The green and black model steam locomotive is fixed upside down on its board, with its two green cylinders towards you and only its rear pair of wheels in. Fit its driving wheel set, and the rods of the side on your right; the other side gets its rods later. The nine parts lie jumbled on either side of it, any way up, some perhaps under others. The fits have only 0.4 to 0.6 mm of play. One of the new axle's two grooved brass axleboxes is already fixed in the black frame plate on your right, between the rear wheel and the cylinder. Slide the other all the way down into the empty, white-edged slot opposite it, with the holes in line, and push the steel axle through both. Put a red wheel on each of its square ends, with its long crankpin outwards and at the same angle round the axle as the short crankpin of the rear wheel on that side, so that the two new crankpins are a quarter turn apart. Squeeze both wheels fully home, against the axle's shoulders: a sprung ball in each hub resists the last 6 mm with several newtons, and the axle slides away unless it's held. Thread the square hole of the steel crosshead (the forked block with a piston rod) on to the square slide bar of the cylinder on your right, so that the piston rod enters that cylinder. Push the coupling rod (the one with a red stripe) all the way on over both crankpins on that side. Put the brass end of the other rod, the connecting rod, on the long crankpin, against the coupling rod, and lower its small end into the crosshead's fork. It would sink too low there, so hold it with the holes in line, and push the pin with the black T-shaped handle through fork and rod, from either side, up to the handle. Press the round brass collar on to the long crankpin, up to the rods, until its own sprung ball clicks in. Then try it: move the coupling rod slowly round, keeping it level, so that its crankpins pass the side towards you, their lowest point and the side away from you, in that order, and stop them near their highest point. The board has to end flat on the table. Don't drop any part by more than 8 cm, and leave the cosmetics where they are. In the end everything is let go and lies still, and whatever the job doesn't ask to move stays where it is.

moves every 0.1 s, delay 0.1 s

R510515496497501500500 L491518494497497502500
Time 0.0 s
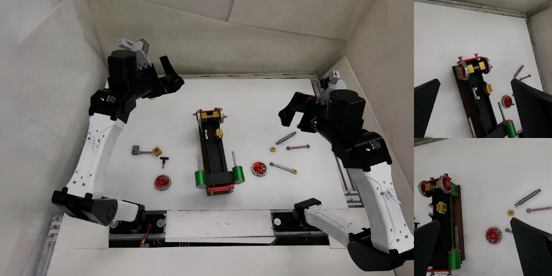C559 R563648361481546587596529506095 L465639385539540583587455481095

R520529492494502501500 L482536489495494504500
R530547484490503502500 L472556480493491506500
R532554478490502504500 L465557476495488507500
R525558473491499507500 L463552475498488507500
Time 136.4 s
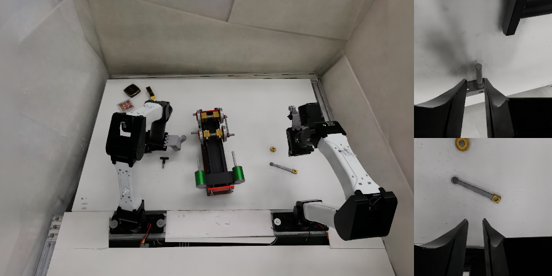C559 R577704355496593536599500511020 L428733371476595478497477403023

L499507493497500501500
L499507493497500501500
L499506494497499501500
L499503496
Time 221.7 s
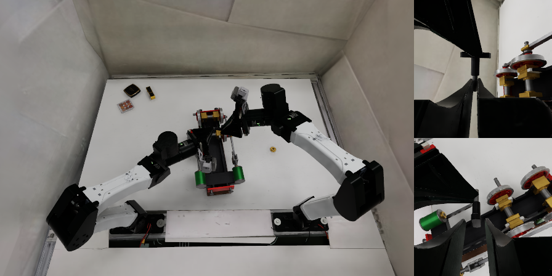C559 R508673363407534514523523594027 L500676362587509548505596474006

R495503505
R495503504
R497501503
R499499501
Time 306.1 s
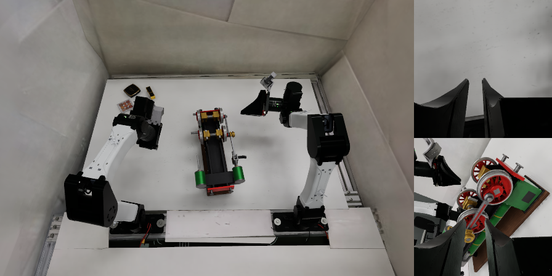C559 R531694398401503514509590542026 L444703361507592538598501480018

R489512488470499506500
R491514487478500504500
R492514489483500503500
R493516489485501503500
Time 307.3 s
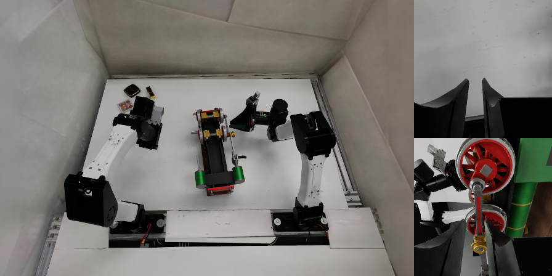C559 R519702388401500510500600501026 L444703361507592538598501480018

R501504506499503500500
R501503505
R501503504
R501503504
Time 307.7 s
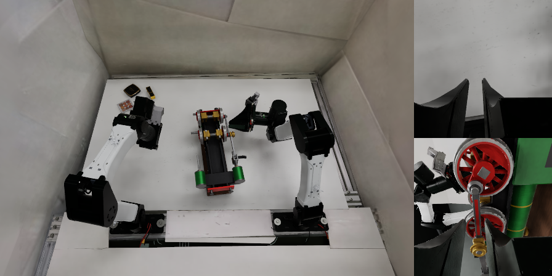C559 R519702389401500512500600500026 L444703361507592538598501480018

R501503503
R501502502
hold
hold
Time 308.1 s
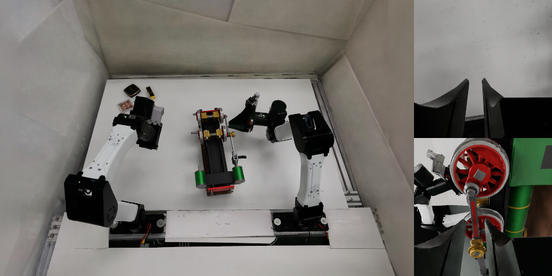C559 R519703390401500513500600499026 L444703361507592538598501480018

hold
R497499501
R495499502
R492499503
R491499504
R491500502
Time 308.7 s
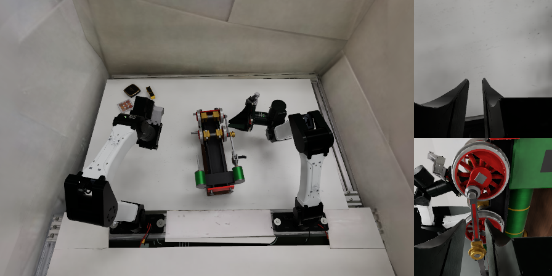C559 R518703391401500513500600500026 L444703361507592538598501480018

R493501500
R495501499
R496501499
R496501499
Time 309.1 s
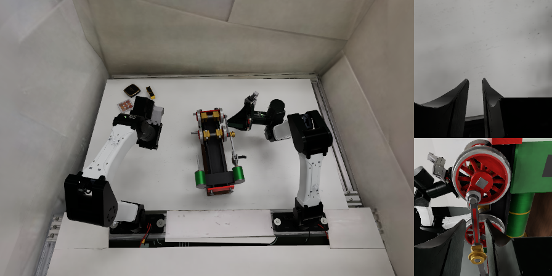C559 R517703391401500514500600500026 L444703361507592538598501480018

R496501499
R497501499
R498501499
hold
hold
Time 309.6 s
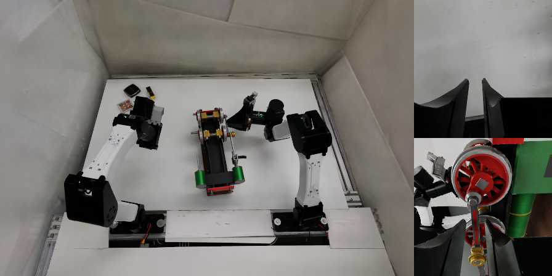C559 R516703391401500513500600500026 L444703361507592538598501480018

R500500500500501500495
R500500500500501500495
R500500500500501500495
R500500499500500500495
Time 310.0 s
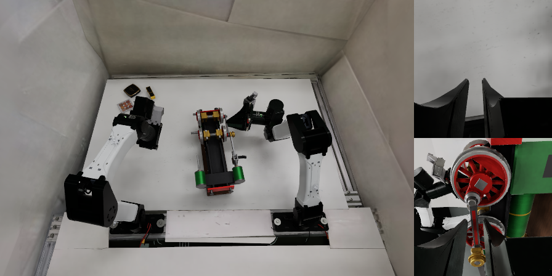C559 R516703391401500514500600499022 L444703361507592538598501480018

R500500499500500500495
R500500498500500500495
R500500498500500500495
R500500499500500500495
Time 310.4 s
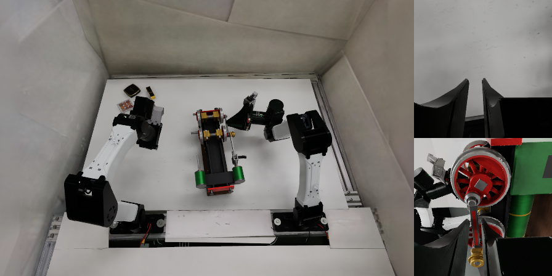C559 R516703391401500514500600499015 L444703361507592538598501480018

R501500499500500500495
R501500499500500500495
R501500499500500500495
R501500499500500500495
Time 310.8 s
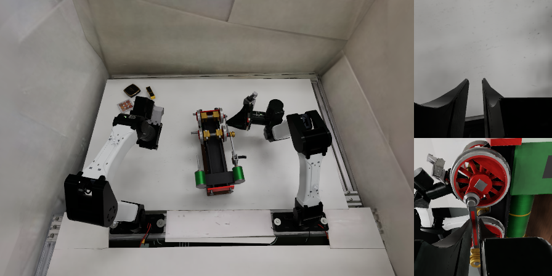C559 R516703391401500514500600499009 L444703361507592538598501480018

R501500499500500500495
R501500499500500500495
R501499499500500500508
R500499499
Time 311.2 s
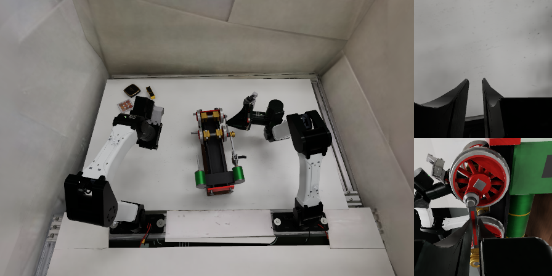C559 R516704391401500514500600499008 L444703361507592538598501480018

hold
hold
hold
hold
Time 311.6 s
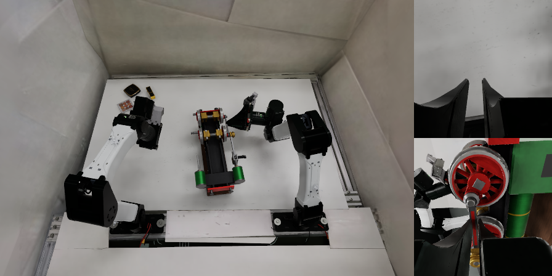C559 R516704391401500514500600499009 L444703361507592538598501480018

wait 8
R499499499501499500500
R498499499
R498500498
R498501498
R498502497
R498503497
R498505496
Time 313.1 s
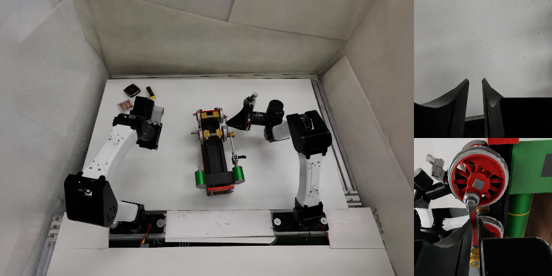C559 R516704391401501514500600499009 L444703361507592538598501480018

R498506496
R498507496
R498508497
R498509497
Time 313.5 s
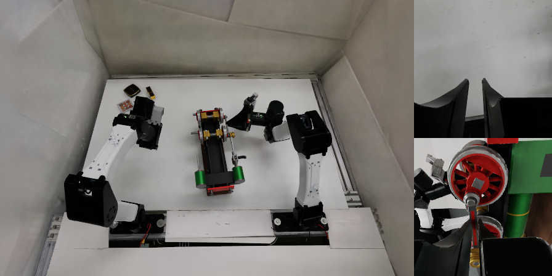C559 R516704391401500515500600499009 L444703361507592538598501480018

R498511497
R498512498
R498513498
R498515499
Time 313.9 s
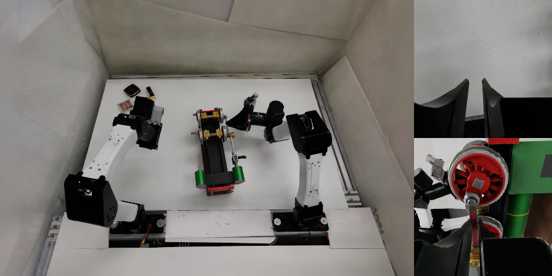C559 R516704391401500515500600500009 L444703361507592538598501480018

R498516499
R498517500
R498517501498498500500
R498518502498498500500
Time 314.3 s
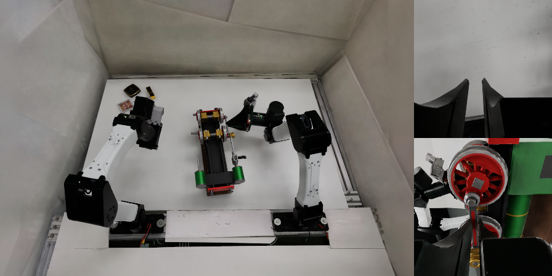C559 R516704391401499515500600502009 L444703361507592538598501480018

R498517504497498500500
R498515505497499500500
R499513507
R499511508
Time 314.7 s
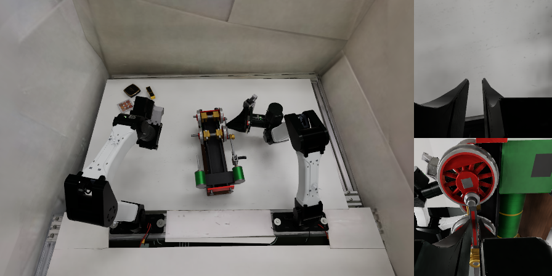C559 R516707390401500514500600501009 L444703361507592538598501480018

R498511508
R498511509
R499511510
R498511511
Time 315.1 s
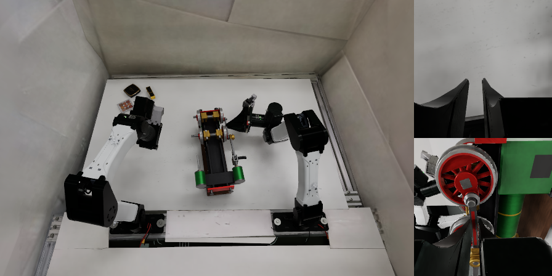C559 R516707391401500512500600502009 L444703361507592538598501480018

R498511512
R498511514
R498510515497502500500
R498509516497502500500
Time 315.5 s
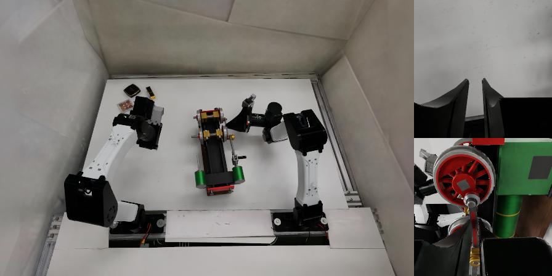C559 R516708391401499510500600502009 L444703361507592538598501480018

R498508516497503500500
R498508518497503500500
R498507519497504500500
R498507520497504500500
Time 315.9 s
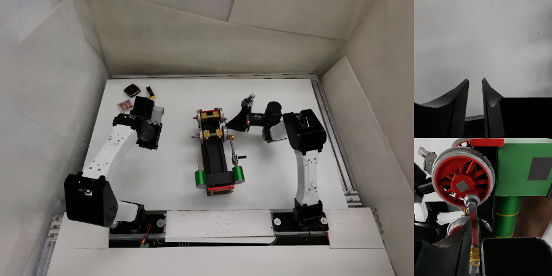C559 R516708391400499508500600502009 L444703361507592538598501480018

R498506521497505500500
R498505522497505500500
R498504523497505500500
R498504522498506500500
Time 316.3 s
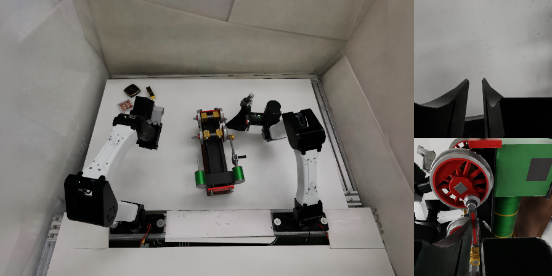C559 R516709391400500506500600501009 L444703361507592538598501480018

R498504522498507500500
R499503522498507500500
R499503522499507500500
R499503521499507500500
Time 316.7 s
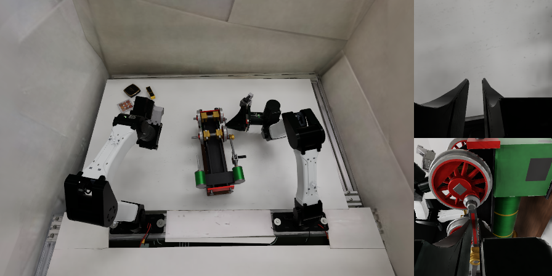C559 R516709392400500504500600500009 L444703361507592538598501480018

R499503520499508500500
R499501519500508500500
R499501519500508500500
R499501518500508501500
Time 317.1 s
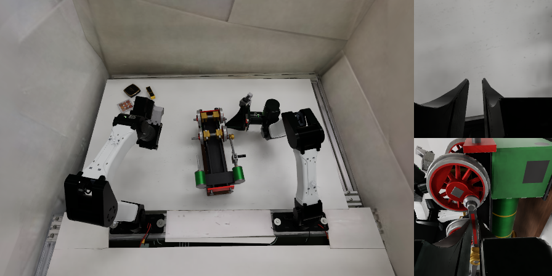C559 R516710393400500504500600499009 L444703361507592538598501480018

R499500517500508501500
R499500516500508501500
R500499514500507501500
R500498512501506501500
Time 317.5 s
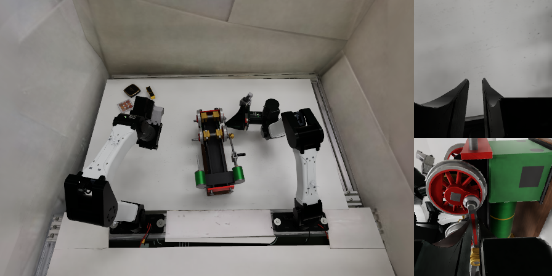C559 R515710394400501507501600499009 L444703361507592538598501480018

R500498508501504501500
R500498501
R501501496
R501503494499497499500
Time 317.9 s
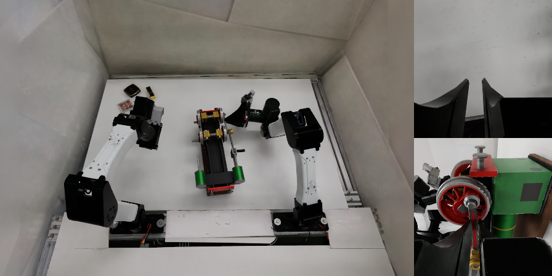C559 R515709398401499514499600501009 L444703361507592538598501480018

R501504494499497499500
R500504493499497499500
R501504493498497499500
R501504494498497499500
R501504494498497499500
R500504494499497499500
R500503494499497499500
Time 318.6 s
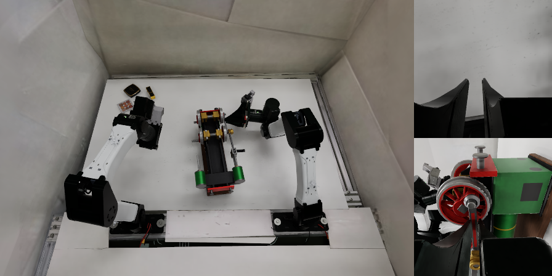C559 R515709398401499514499600500009 L444703361507592538598501480018

R500503495
R501503496
R501502496
R501501497
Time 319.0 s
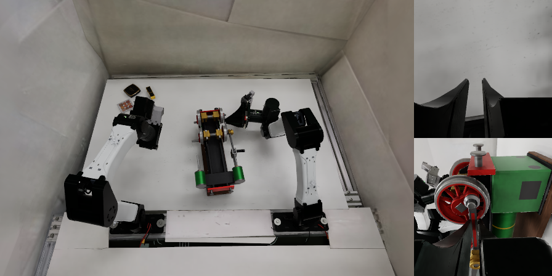C559 R515710398401500513500600500009 L444703361507592538598501480018

R500501497
hold
hold
hold
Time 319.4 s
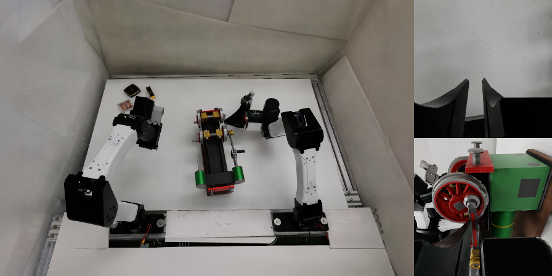C559 R515710397401500512500600500009 L444703361507592538598501480018

hold
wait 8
R499497502
R499496503
R499496503
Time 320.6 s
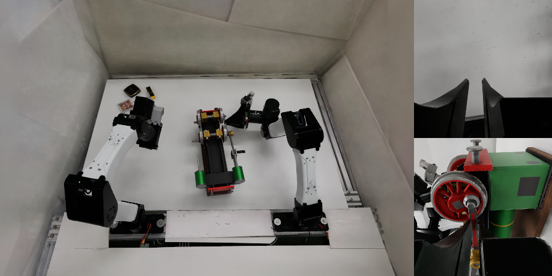C559 R515710397401500511500600499009 L444703361507592538598501480018

R499495504
R499494505
R499493506
R499492507501499501500
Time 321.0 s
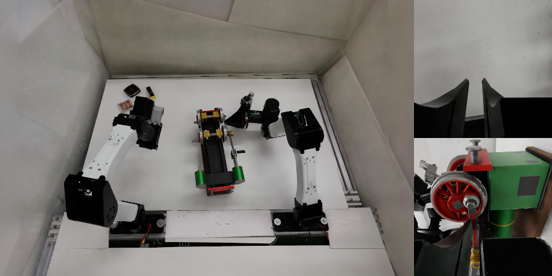C559 R515710397401501511501600498009 L444703361507592538598501480018

R499491508
R499490509
R499489509
R498487509
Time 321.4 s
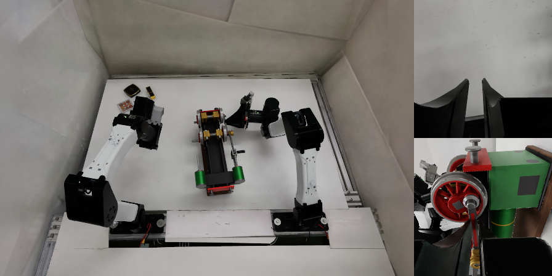C559 R515710397401501510501600497009 L444703361507592538598501480018

R498486509503499501500
R498485509503499501500
R498484509504500501500
R498482509504500501500
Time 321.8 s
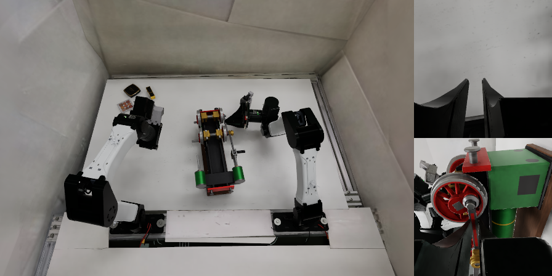C559 R515710397400502509501600495009 L444703361507592538598501480018

R498481508505500502500
R499480508505500502500
R498478508505500502500
R498477507505499502500
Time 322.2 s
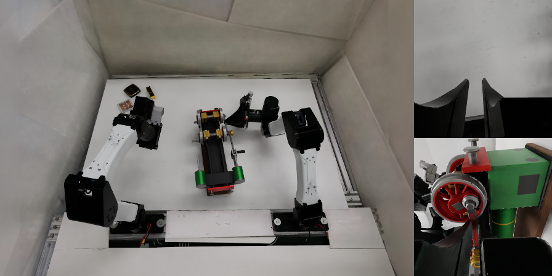C559 R515710397400502509502600495009 L444703361507592538598501480018

R498476507505499502500
R498475506506499502500
R497474506506499502500
R497472505506499502500
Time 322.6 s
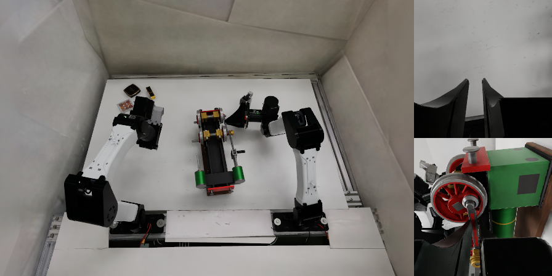C559 R515710397400502508502600494009 L444703361507592538598501480018

R497471504507499502500
R497470503507498502500
R497469502507498502500
R497469501507498503500
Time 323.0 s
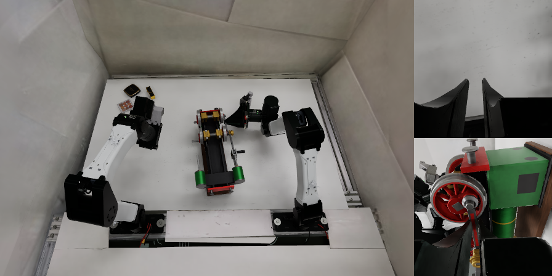C559 R515710397400503508503600493009 L444703361507592538598501480018

R497468500508497503500
R497468499508497503500
R497467498508497503500
R497466496508497503500
R497466495508496503500
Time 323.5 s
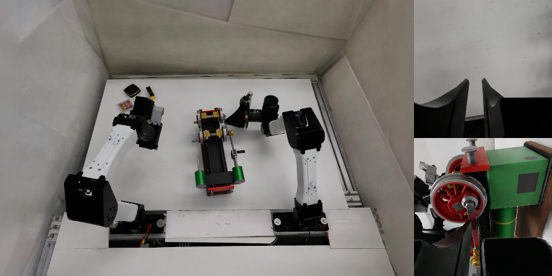C559 R515710397400503508503600492009 L444703361507592538598501480018

R497466494508496503500
R497466493508495503500
R498466491509495503500
R498466490509494504500
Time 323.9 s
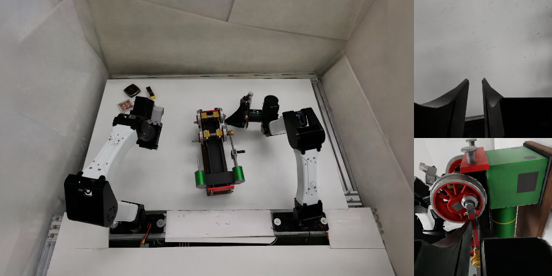C559 R515710397401504509503600491009 L444703361507592538598501480018

R498465489509494504500
R498465488509493504500
R498465488509493504500
R497465488509493504500
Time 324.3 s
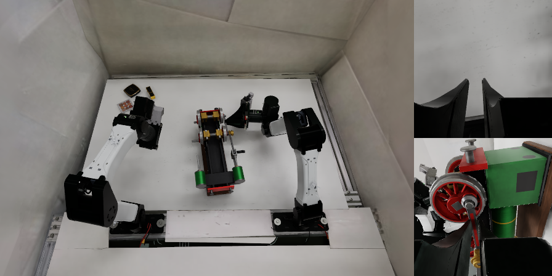C559 R515710397401504511503600491009 L444703361507592538598501480018

R497465488510492504500
R497465488510492504500
R497465489510492504500
R497465489510492504500
R497466489510492504500
R500500500500500500500
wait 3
R499496501502498501500
R498494503504496502500
R497491504506495503500
R496489506508493503500
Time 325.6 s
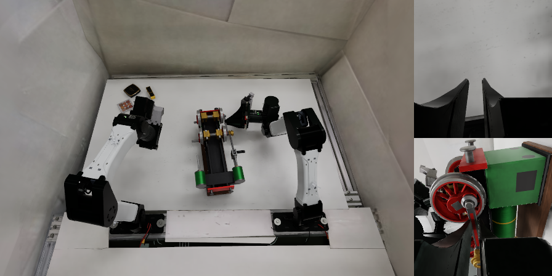C559 R515710397401505511504599491009 L444703361507592538598501480018

R495487508510491504500
R495487507510491504500
R496490503509492504500
R497499499505494502500
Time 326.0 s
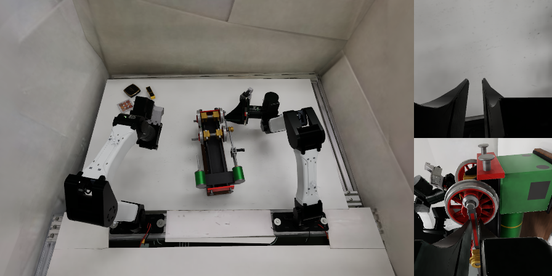C559 R515705399400501507501600497009 L444703361507592538598501480018

R498507502
R497509505
R497508505
R497507505
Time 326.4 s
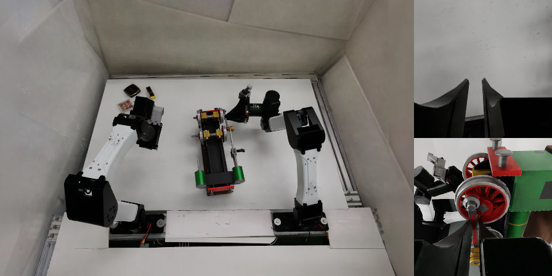C559 R515703398400500503500600500009 L444703361507592538598501480018

R497506505
R497505505
R497504504
R497502504
R497501503
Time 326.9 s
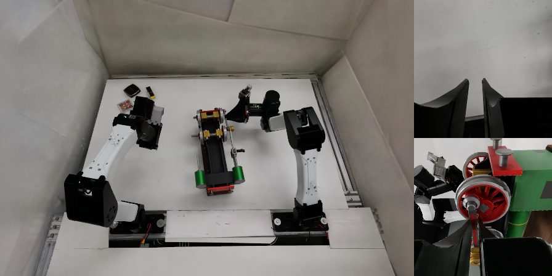C559 R515703398400500503500600500009 L444703361507592538598501480018

R497500502
R497500502
R496500502
R496499502
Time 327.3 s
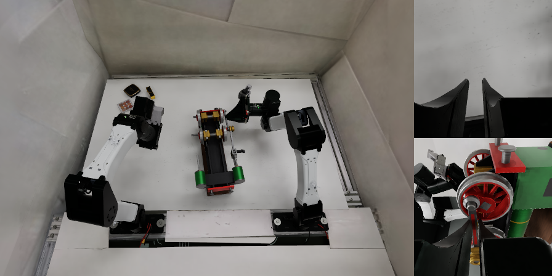C559 R515702397400500501500600500009 L444703361507592538598501480018

R496499502
R496499502
R496498502501503500500
R496498501501503500500
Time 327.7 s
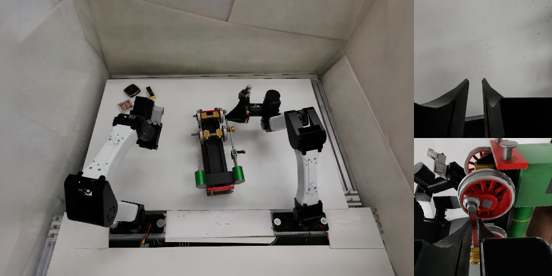C559 R515702396400500501500600499009 L444703361507592538598501480018

R496498501501503500500
R496498501501503500500
R496498501502503500500
R496497501502503500500
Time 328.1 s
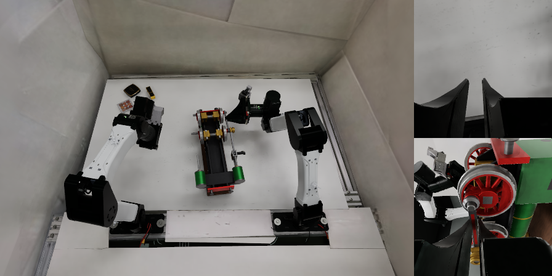C559 R515701395400500501500600498009 L444703361507592538598501480018

R496497501502503500500
R496497500502503501500
R496497500502503501500
R496497499503502501500
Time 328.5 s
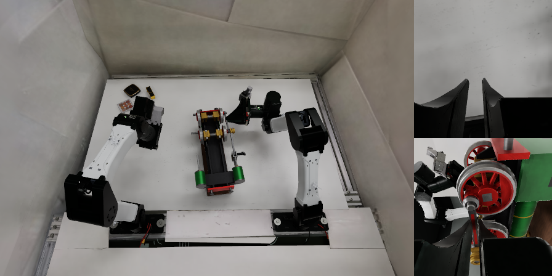C559 R515701394400500502500600497009 L444703361507592538598501480018

R496497499503502501500
R496498498503502501500
R496498497
R496498497
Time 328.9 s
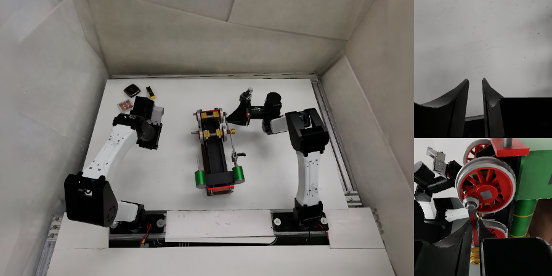C559 R515702393400500503500600497009 L444703361507592538598501480018

R496498497
R496499496
R496499495
R496500495
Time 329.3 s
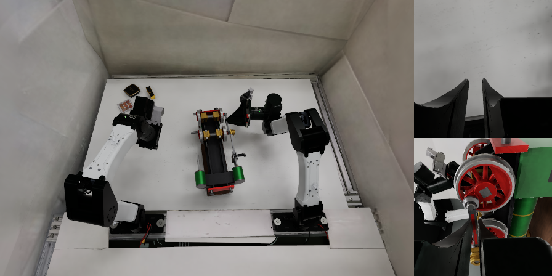C559 R516702393400500504500600497009 L444703361507592538598501480018

R496501495
R496500495503499501500
R495500495503498500500
R495500496503498500500
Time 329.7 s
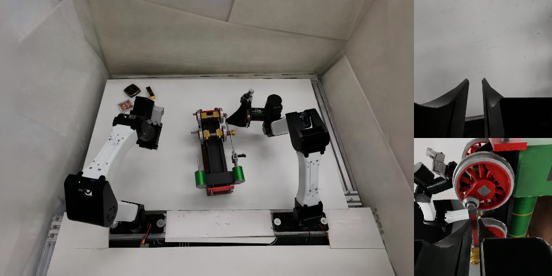C559 R516702392400500505500600497009 L444703361507592538598501480018

R495500496503498500500
R495500496503498500500
R495500496503498500500
R496500496503498500500
